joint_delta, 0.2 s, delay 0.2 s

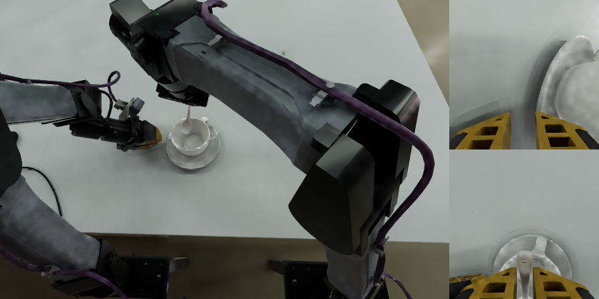R joints 47 122 116 -65 20 57, 372 85 174, 46 -1 -89, -22 -97 -11, 8. L joints 16 112 59 -39 46 9, 331 203 28, 18 -70 -70, 6 -70 71, 14. Camera 54 -4 568, 42 3 -91, 3 -100 -2

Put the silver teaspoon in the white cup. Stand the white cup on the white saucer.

R501496453544504507492 L498501500496498497501
